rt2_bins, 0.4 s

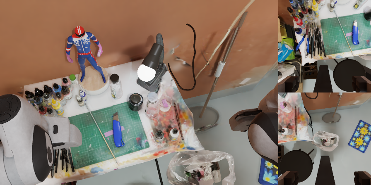R 332 -310 283, 0 0 -100, 0 -100 0, 75. L 342 301 292, 2 -1 -100, 0 -100 1, 74. Camera 104 76 1020, 46 -6 -88, -13 -99 0

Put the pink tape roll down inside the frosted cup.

1 128 128 128 128 128 128 3 128 128 128 128 128 128 3
